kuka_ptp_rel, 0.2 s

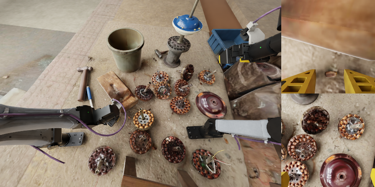R joints -12 78 98 -83 -5 -12, 277 -445 315, 46 -1 -89, 1 -100 1, 93. L joints -72 89 36 -16 -14 -30, 129 133 13, 33 -25 -91, -64 -77 -2, 30. Camera -33 -5 617, 45 -5 -89, -5 -100 3

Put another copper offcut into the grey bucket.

L: PTP_REL {A1 0.15, A2 -0.03, A3 -0.06, A4 0.09, A5 0.12, A6 0.14}
L: GRIP(30.6)
